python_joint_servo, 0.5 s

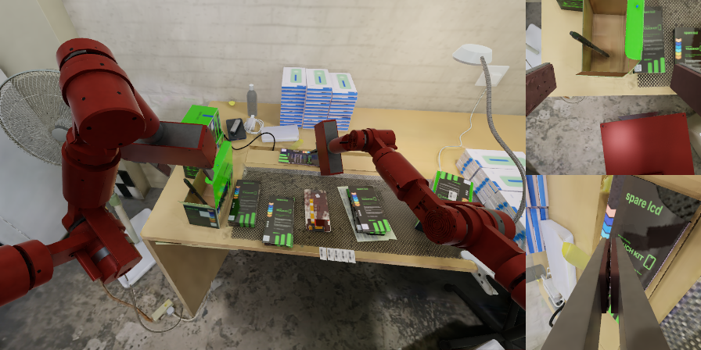R joints 166 -99 -79 -9 -8 40 83, 805 -178 45, 69 15 -71, -69 -14 -71, 1. L joints -143 -111 136 -110 -14 141 -54, 492 162 256, 42 -5 -91, -13 -99 -1, 90. Torso joints 589. Base. Head 0 45. Camera 111 1 629, 71 0 -71, 0 -100 -1
right.servo_j([2.891, -1.726, -1.377, -0.153, -0.134, 0.691, 1.451])
right.gripper.move(0.001)
left.servo_j([-2.494, -1.936, 2.376, -1.919, -0.248, 2.460, -0.937])
left.gripper.move(0.090)
torso.move(0.589)
base.move(0.000, 0.000, 0.000)
head.move(0.000, 0.785)

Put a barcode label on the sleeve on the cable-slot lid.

right.servo_j([2.891, -1.726, -1.377, -0.153, -0.134, 0.690, 1.451])
right.gripper.move(0.030)
